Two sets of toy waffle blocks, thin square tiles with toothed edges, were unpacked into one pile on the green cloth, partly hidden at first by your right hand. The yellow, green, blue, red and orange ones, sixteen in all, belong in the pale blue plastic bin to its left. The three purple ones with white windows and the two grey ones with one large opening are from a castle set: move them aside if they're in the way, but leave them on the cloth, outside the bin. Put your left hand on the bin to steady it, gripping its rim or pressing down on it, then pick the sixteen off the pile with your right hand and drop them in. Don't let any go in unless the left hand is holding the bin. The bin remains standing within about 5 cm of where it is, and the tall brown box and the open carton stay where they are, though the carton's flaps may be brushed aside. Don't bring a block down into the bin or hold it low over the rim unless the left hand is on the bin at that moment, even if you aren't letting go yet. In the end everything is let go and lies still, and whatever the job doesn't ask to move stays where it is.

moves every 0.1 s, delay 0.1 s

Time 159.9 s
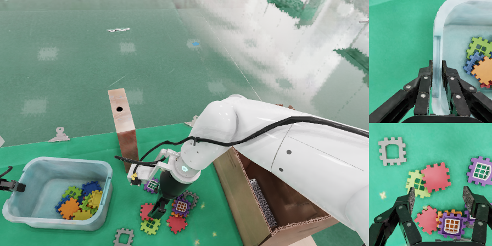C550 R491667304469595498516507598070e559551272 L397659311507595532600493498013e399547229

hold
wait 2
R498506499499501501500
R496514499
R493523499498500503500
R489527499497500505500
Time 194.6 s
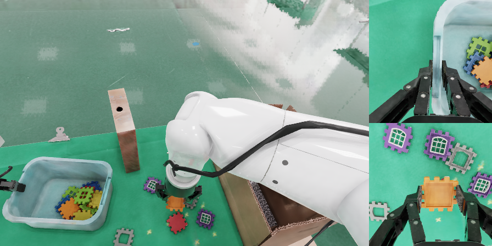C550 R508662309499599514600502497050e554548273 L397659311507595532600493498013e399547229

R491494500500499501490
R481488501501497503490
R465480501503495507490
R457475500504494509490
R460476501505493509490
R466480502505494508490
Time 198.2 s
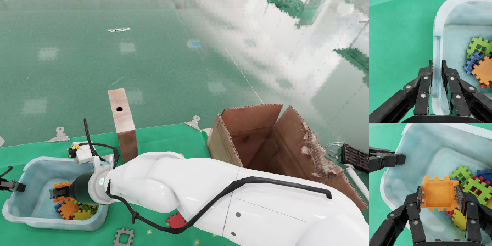C550 R428653310434571524572551547050e546566265 L397659311507595532600493498013e399547229

R498503499500499500516
R499503499500500500512
R500502499
Re501497502
hold
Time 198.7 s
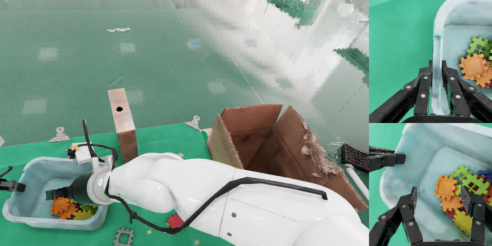C550 R427654309434571523572552547064e545566264 L397659311507595532600493498013e399547229

hold
hold
hold
hold
hold
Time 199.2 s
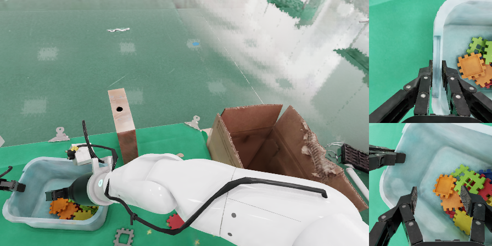C550 R428654309433571524572551547064e545566265 L397659311507595532600493498013e399547229

hold
hold
hold
R507492497499500498500
R515484495499500496500
R530476494499499492500
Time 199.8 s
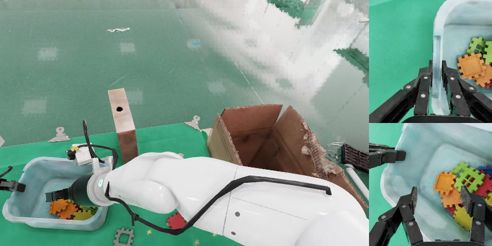C550 R430651308435573523573551546064e547562267 L397659311507595532600493498013e399547229

R543474492498498489500
R544481495498499489500
R540491496497499490500
R538496494497499490500
R523496497498500494500
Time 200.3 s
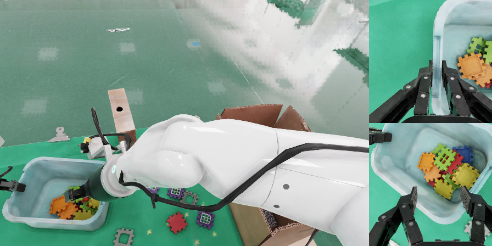C550 R448644304448583518579540546064e553552272 L397659311507595532600493498013e399547229

R522503498498499494500
R531509495497499491500
R538510497497500489500
R523506498498499494500
R521509498498499494500
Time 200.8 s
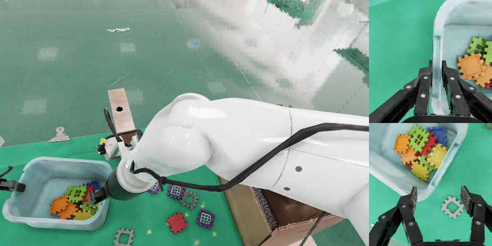C550 R462646302459590514584531545064e554546274 L397659311507595532600493498013e399547229

R529514497497500491500
R534516497497499489500
R519509497498499493500
R519510497497499494500
R526515496497499492500
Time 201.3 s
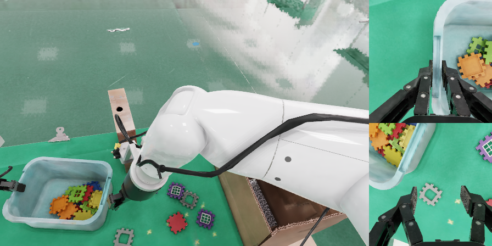C550 R474653302472595510587521545064e552544275 L397659311507595532600493498013e399547229

R534518496497500490500
R519511496498499494500
R519510496497499494500
R527514494497499492500
R533517494497499491500
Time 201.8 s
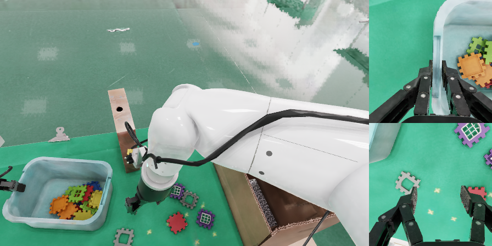C550 R489660301486599505589510545064e549544275 L397659311507595532600493498013e399547229

R520511495498499494500
R519508495498500496500
R521508494498499496500
R526510495498500495500
R521508496498500495500
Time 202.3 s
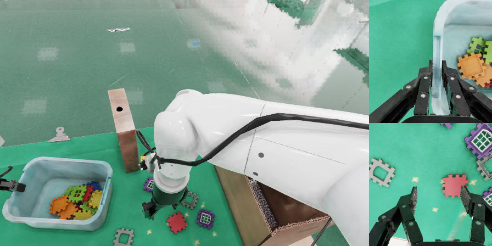C550 R499665300494600502589504546064e549545274 L397659311507595532600493498013e399547229

R516506497498500496500
R508504496
R506503495
R507503496
R509504497
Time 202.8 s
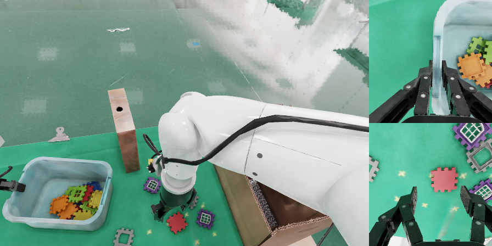C550 R506667299498600501589501546064e549546274 L397659311507595532600493498013e399547229

R508503497
R508503498
R508503498
R507503498
R504502499
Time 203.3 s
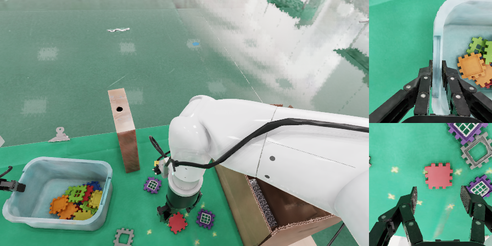C550 R509668298498600500589501546064e553547274 L397659311507595532600493498013e399547229

R502501499
hold
hold
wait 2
R500508499
R500515500
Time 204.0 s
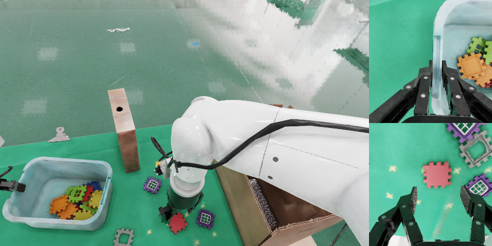C550 R510669298498600500589501546064e553548274 L397659311507595532600493498013e399547229

R501524499
R500528499
R500526498
R498522498499499501500
R498516499
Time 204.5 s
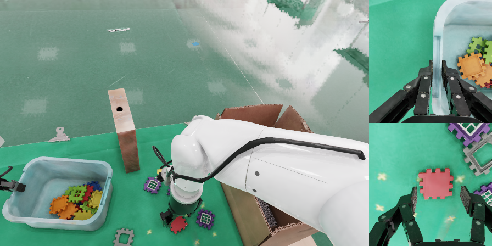C550 R511681299498600500588501547064e551554271 L397659311507595532600493498013e399547229

R498512498
R496507498
R496505498
R497502499500500500477
R497501499500500500477
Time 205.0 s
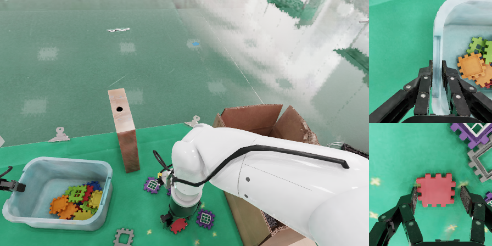C550 R511685298498600500589502546061e549556270 L397659311507595532600493498013e399547229

R498500499500500500484
R497501498500500501492
R497501498500500501492
R499501499500500500492
R499495499
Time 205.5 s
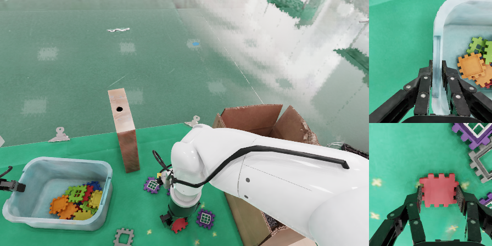C550 R511684299498600500589502546050e550556271 L397659311507595532600493498013e399547229

R499490499
R498478501
R497469502
R493463504
R491460504
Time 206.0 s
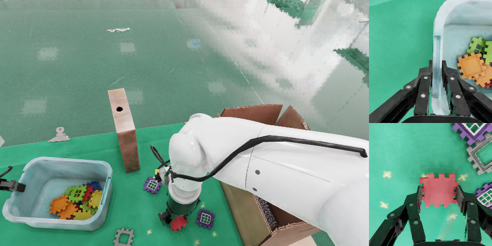C550 R509674298498600500589502546050e551551273 L397659311507595532600493498013e399547229

R490467504
R490475503
R493487501
R495495500
hold
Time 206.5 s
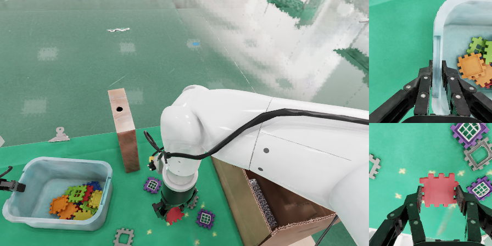C550 R505664299498600500589502546050e550544275 L397659311507595532600493498013e399547229

hold
hold
R488498501501499502476
R477497503502498504490
R467493504503496506490
R464490505504495506490
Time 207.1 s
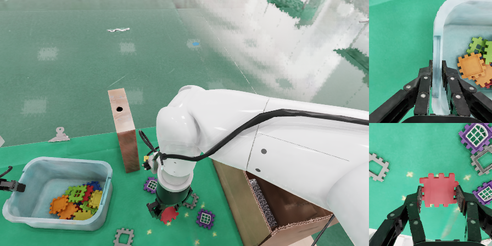C550 R498663299493600502587505549050e549544275 L397659311507595532600493498013e399547229

R464489506505495506490
R464486506505495507490
R465483505505494508490
R466481506506494509490
R481489505504497505490
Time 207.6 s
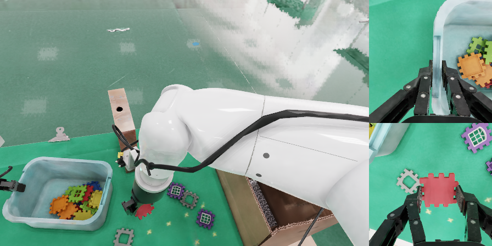C550 R482656301482598508582511557050e548543275 L397659311507595532600493498013e399547229

R475484506505496507490
R460474506508493511490
R457473506508492512490
R466479507507493509490
R469481506506494508490
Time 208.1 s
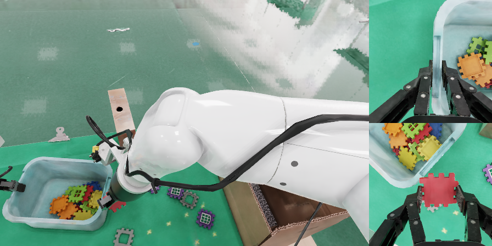C550 R464645303464592516572516567050e551542275 L397659311507595532600493498013e399547229

R480488503503496506490
R479492504504497506490
R472494505505496507490
R464492503505494508490
R464502504505494508490
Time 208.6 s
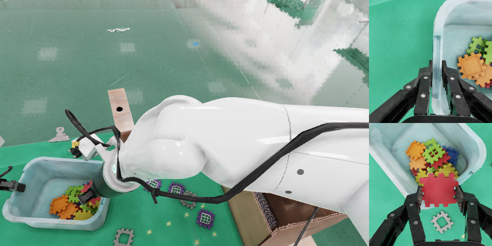C550 R450639304452585520564519575050e552546274 L397659311507595532600493498013e399547229

R466512505505495508490
R472517503504496507490e496528490
R478522503504496506490e497529488
R482524503503497506490
R486523501502497504490
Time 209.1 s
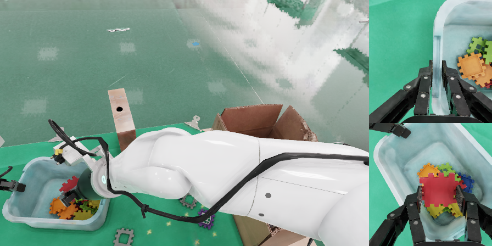C550 R437646307441578522556519581050e550555271 L397659311507595532600493498013e399547229

R488518501502498503490
R490512500501499503490
R494511499
R495510500
R495508499
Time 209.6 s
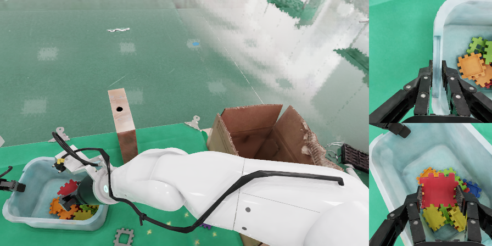C550 R433654308437574523553519583050e548562267 L397659311507595532600493498013e399547229

R495507499500499501490
R496507500
R497508500
R496505499
R497503498500500501516
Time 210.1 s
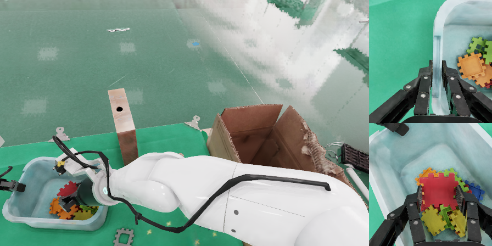C550 R431658309437574522552520583050e546564266 L397659311507595532600493498013e399547229

R498502499500500501516
R500502500500500500513
hold
hold
hold
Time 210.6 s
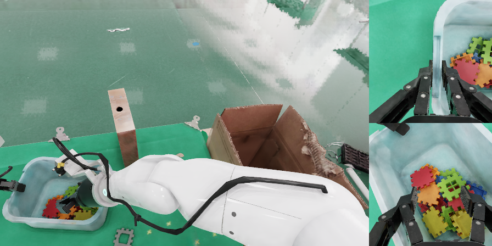C550 R431658308436574522552520583064e545564266 L397659311507595532600493498013e399547229

hold
hold
hold
hold
R506493498500499500506 L500500500500500500537
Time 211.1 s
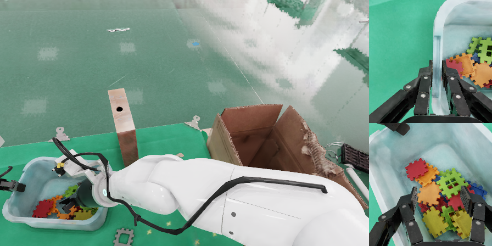C550 R431658308436574522552520583064e547563266 L397659311507595532600493498013e399547229

R513485495499498500506 L500500500500500500537
R522478496498498500500 L500500500500500500528
R527475497497498500500 L500500500500500500510
R525477498497498500500
R526477497497499500500 L499494498
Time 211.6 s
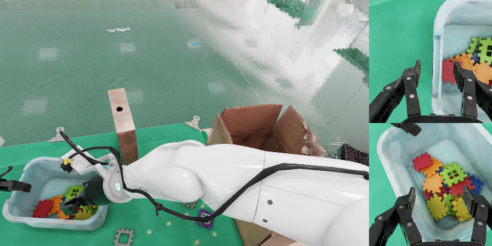C550 R439649304435574517548523585069e555559269 L397659311507595532600493498049e398546229

R527476495497498501500 L499488495
R528476496497497501500 L496485494
R535474496495498500500 L492474490
R540470493494497500500 L490462485
R543470494495497501500 L484459482
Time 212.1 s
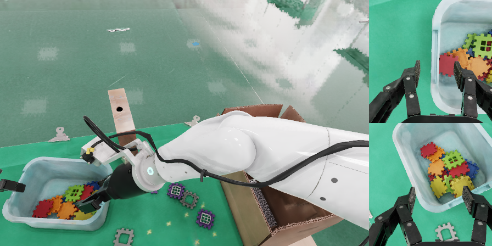C550 R453637300434575507543529586069e569551270 L397650308508595532600492498050e393543225

R543472494495498501500 L481462480
R530483496497499500500 L486475486
R515491500 L492488494
R507496498 L497495496
R507495499 L497494497
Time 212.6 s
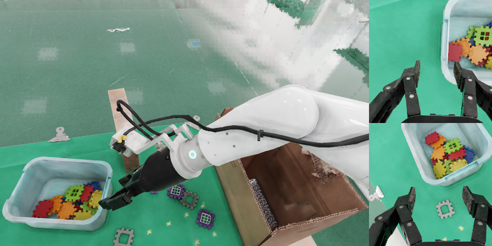C550 R467628297433575501540534585069e581545268 L390638301507595531600493498050e386536218

R507495500499500500500 L497494497
R507495500 L497494497
R505497501 L497496498
R502499501 L499497500
hold
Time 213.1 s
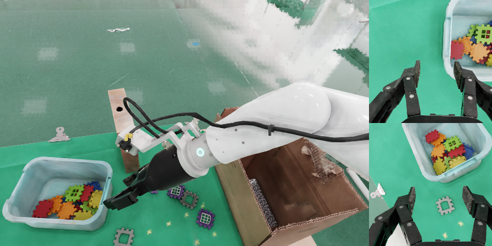C550 R470627297433575501540535585069e583544267 L389636300507595531600493498050e385536217

hold
hold
hold
hold
hold
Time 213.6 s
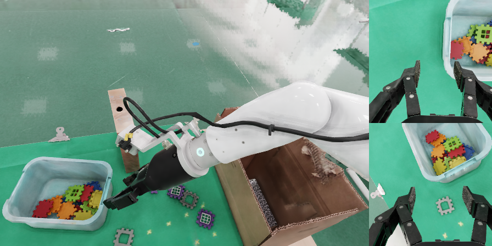C550 R470627297433575501540535585069e583544267 L389635300507595532600493498050e385535217

hold
hold
hold
hold
hold
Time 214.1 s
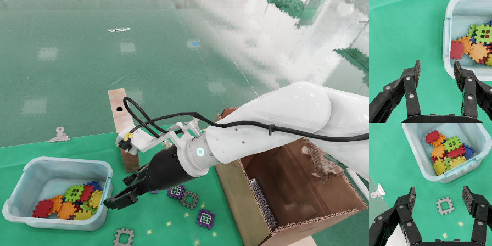C550 R470626297433575501540535585069e583544267 L389635300507595532600493498050e385535217

hold
hold
hold
hold
hold
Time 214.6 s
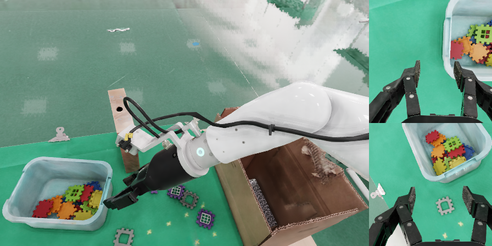C550 R470626297433575501540535585069e583544267 L389635300507595532600493498050e384535217

done
